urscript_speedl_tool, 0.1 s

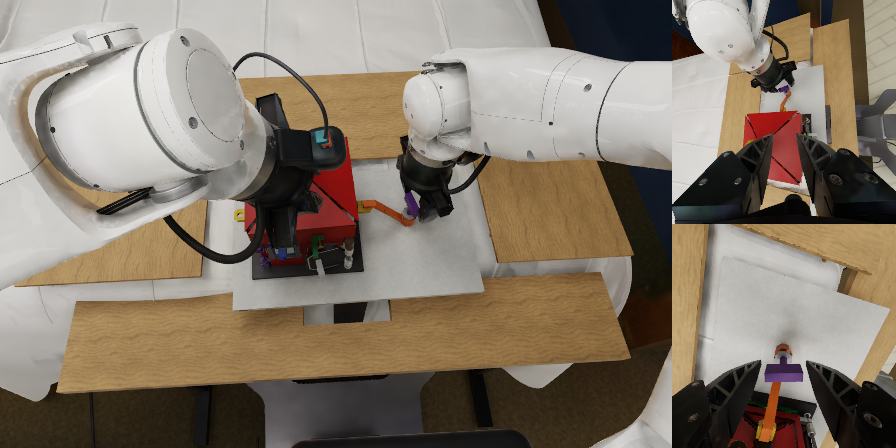R 132 636 353, 0 100 0, 34 0 -94, 54. L -28 417 253, 35 87 34, 12 32 -94, 27. Camera 735, 0 90 44, 100 0 0

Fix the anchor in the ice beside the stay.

speedl(in_tool([0.000, 0.000, 0.000, 0.00, 0.00, 0.00]), a=5) # right
rq_move(100) # right
speedl(in_tool([0.000, 0.000, 0.000, 0.00, 0.00, 0.00]), a=5) # left
rq_move(170) # left
